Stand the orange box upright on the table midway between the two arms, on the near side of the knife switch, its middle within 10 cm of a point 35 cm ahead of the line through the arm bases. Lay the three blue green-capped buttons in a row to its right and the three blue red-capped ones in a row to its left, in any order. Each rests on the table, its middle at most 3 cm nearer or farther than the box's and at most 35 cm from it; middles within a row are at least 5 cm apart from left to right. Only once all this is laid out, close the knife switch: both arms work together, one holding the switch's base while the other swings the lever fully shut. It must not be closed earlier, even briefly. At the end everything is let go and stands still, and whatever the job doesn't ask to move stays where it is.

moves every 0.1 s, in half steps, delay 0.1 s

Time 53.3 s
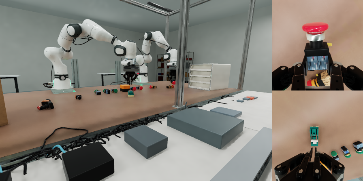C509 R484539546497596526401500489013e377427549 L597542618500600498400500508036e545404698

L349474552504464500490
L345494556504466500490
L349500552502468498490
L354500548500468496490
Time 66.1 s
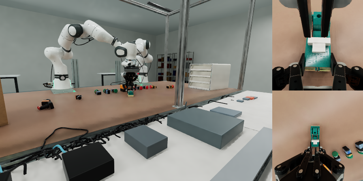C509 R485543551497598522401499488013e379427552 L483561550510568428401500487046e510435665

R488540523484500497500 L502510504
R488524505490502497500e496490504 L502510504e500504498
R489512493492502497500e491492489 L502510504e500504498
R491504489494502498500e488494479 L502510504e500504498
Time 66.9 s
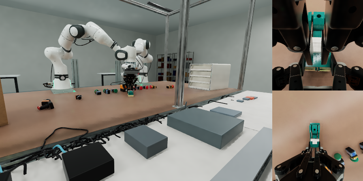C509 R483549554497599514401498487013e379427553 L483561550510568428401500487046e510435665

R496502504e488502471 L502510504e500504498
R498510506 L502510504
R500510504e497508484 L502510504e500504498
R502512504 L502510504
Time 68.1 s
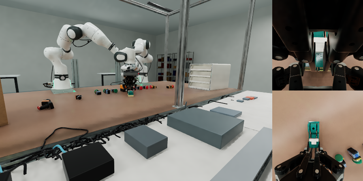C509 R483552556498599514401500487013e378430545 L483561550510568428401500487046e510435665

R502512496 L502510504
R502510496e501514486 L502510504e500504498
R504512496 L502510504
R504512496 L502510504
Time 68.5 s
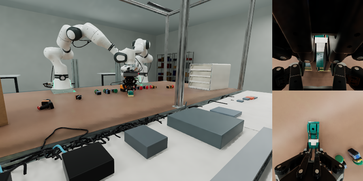C509 R482553555498599514401500487013e378431544 L483561550510568428401500487046e510435665

R504510496 L502510504
R504508496 L502510504
R506504497 L502510504
R506502497 L502510504
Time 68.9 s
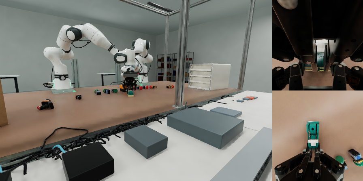C509 R482554555498599514401500487013e378432543 L483561550510568428401500487046e510435665

R506502497 L502510504
R506502497 L502510504
R504502498 L502510504
L502510504
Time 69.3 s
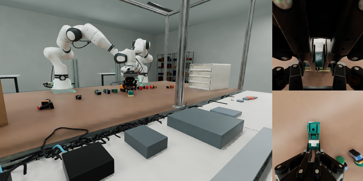C509 R483555555499599514401500488013e378432543 L483561550510568428401500487046e510435665

L502510504
R496498500 L502510504
R496498500 L502510504
R496498500 L502510504
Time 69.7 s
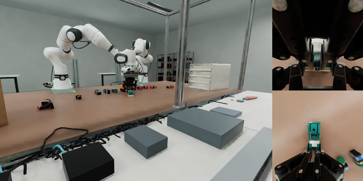C509 R483555555498599514401500488013e378433543 L483561550510568428401500487046e510435665

L502510504
L502510504
R498498494 L502510504
R499498490 L502510504
R499498486 L502510504
R499498482 L502510504
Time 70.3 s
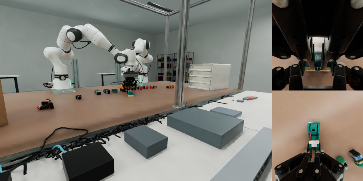C509 R483555555498599514401500488013e378433543 L483561550510568428401500487046e510435665

R500500480 L502510504
R500500480 L502510504
R500500478 L502510504
R500500474 L502510504
R500500474 L502510504
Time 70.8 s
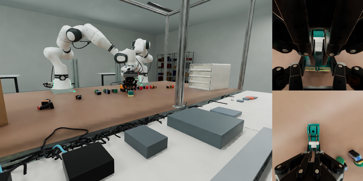C509 R483554553498599514401499489013e378433542 L483561550510568428401500487046e510435665

R500502474 L502510504
R500502474 L502510504
R500502474 L502510504
R500500474 L502510504
R500500474 L502510504
R500500474 L502510504
R500500474 L502510504
R500500474 L502510504
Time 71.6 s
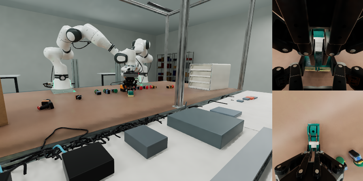C509 R483555553498599515401499488013e378433542 L483561550510568428401500487046e510435665

R500500474 L502510504
R500500474 L502510504
R500500474 L502510504
R500500474 L502510504
R500496474 L502510504
R500492476 L502510504
R500488474 L502510504
R500484474 L502510504
R500480472 L502510504
R500476470 L502510504
R500474470 L502510504
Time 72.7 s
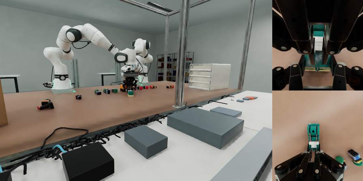C509 R483553553497599515401499488013e378433541 L483561550510568428401500487046e510435665

R501470468 L502510504
R501468466 L502510504
R501464464 L502510504
R501464460 L502510504
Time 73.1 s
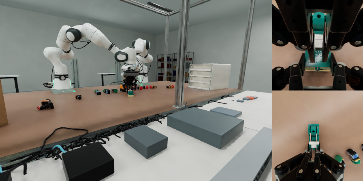C509 R483551553496599515401498488013e377433541 L483561550510568428401500487046e510435665

R502464456 L502510504
R504466452494498496500 L502510504
R506470448492498495500 L502510504
R507476444488500495500 L502510504
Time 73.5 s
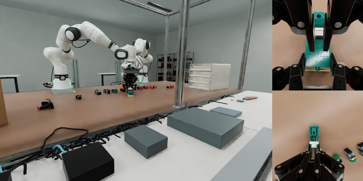C509 R484546550497599514401498488013e376430541 L483561550510568428401500487046e510435665

R507484440484500495500 L502510504
R505494438480498494500 L502510504
R503502438478498496500 L502510504
R503512442480498496500 L502510504
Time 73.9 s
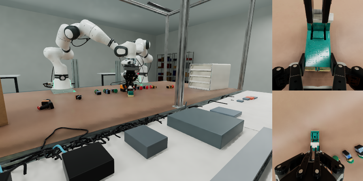C509 R485541544499600510401500488012e375429541 L483561550510568428401500487046e510435665

R502520452484498499500 L502510504
R501526466488498499500 L502510504
R508522479490498497500 L502510504
R515516487494498496500 L502510504
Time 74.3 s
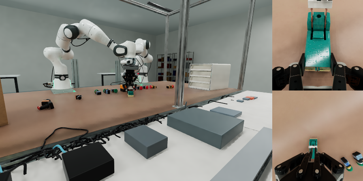C509 R484543534498600502401498489012e375429541 L483561550510568428401500487046e510435665

R519514491496498496500 L502510504
R519516491 L502510504
R519518491 L502510504
R518520495 L502510504
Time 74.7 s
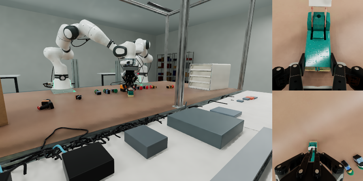C509 R484544530498600501401498489012e375430540 L483561550510568428401500487046e510435665

R518520497 L502510504
R518518499498496496500 L502510504
R518518499498496496500 L502510504
R518518501498496496500 L502510504
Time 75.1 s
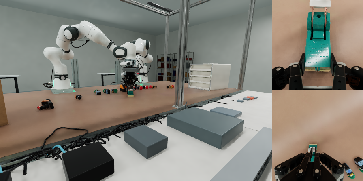C509 R484547526498600500401498490012e376432539 L483561550510568428401500487046e510435665

R518518503500496496500 L502510504
R518518505500494496500 L502510504
R517518507500494496500 L502510504
R517516509498496496500 L502510504
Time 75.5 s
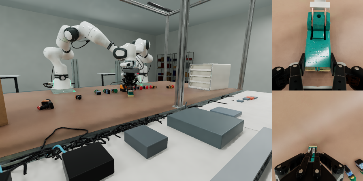C509 R485549525498600501401498489012e377434539 L483561550510568428401500487046e510435665

R517516511 L502510504
R517516513 L502510504
R517516515 L502510504
R517516515 L502510504
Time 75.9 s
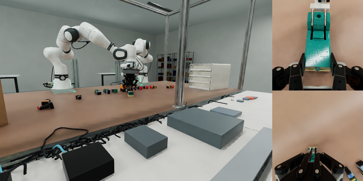C509 R485550524498600501401498489012e377435538 L483561550510568428401500487046e510435665

R517516515 L502510504
R517512515 L502510504
R517508515 L502510504
R517506515 L502510504
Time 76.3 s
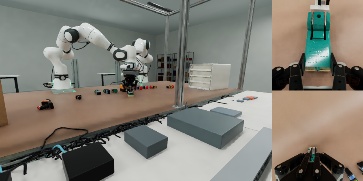C509 R485552524498600501401498489012e377435538 L483561550510568428401500487046e510435665

R515506515 L502510504
R513504515 L502510504
R507504513 L502510504
R501506512 L502510504
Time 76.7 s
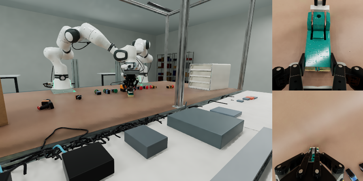C509 R487552525500600499401500488012e378436539 L483561550510568428401500487046e510435665

R497506508 L502510504
R496506504 L502510504
R494506502 L502510504
R494506502 L502510504
R494506502 L502510504
R494504502 L502510504
R494504502 L502510504
R494504502 L502510504
R494504502 L502510504
R494504502 L502510504
R494504502 L502510504
R494496500 L504502498502500500521
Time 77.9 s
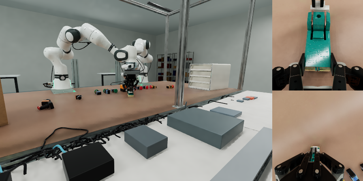C509 R487552526500600499401500487012e378436540 L483561550510568428401500487046e510435665

R494486500 L505494492502500500521
R494476500 L505494492502500500521
R494466498 L505492488502500498516
R494446498 L503464488
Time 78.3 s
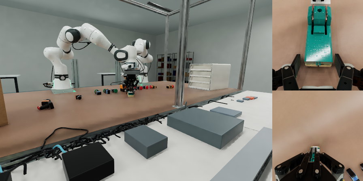C509 R487552526500600499401500487012e378436540 L484563552509570429401500487066e510435665

R494426498 L500444498
R490406495 L499422512
R484392495 L501402518
R471384490502498502540 L506386525
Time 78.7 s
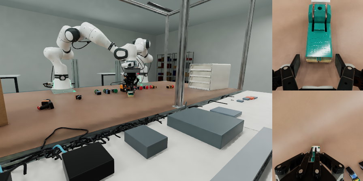C509 R488546525501600499401501489012e377433540 L483560555509571430401499487067e511431668

R459384485502496502540 L512380527
R442386475502496504540 L527368534
R430388470502496504531 L541360541
R424392468502496504518 L551354544
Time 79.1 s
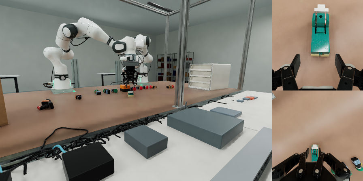C509 R485535522502600500401502490049e373427540 L484548561508571430401499488067e512421675

R422394470502496504505 L556348547496498496500
R433414481500494504500 L546372532494498498500e527422584
R448432492500494504500 L533400517494498498500e523444564
R462450503500494504500 L522428504
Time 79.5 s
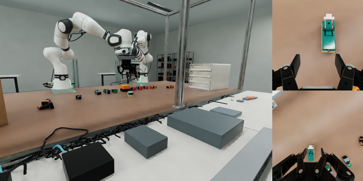C509 R478524515501600500401501490060e366419540 L491533570509571430401499487067e515409686

R471460510 L513448493
R473462508 L507456485
R475460506 L504454480
R474456502 L504450478
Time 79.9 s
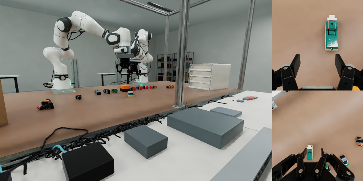C509 R476523515501600500401501489060e364417540 L494529574509570430401500487067e517405691

R476456504 L504450476
R477460506 L504452474
R481462509 L504454472
R481464509 L502458472
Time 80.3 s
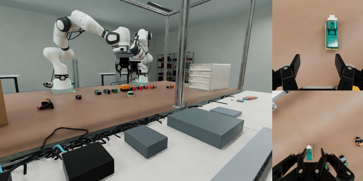C509 R475522514501600500401501489060e363416540 L494528574509571430401500487067e517404692

R483466509 L500458472
R483466509 L500462472
R483468507 L500472476
R488476503 L499486482
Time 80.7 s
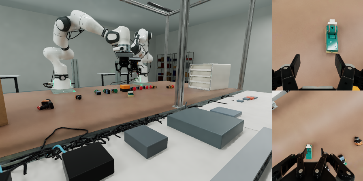C509 R474520515500600500401500488060e362415541 L494524572510569429401500486067e517403693

R492488501 L499500490
L498508494
R502506500 L498510498
R504508498 L498510498
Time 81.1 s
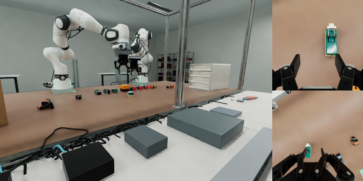C509 R472516515499600500401499487060e361413542 L495522571510569428401500487067e518403694

R506506498 L498510498
R508504497 L496510496
R508504499 L496510496
R508504499 L496508496
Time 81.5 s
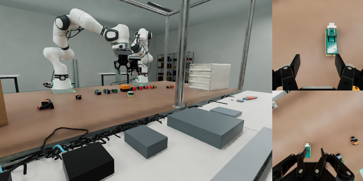C509 R472517516499600500401499487060e361413542 L495522571510569428401500487067e518403693

R508504499 L496504496
R508504499 L496502498
R508504499
R508502497
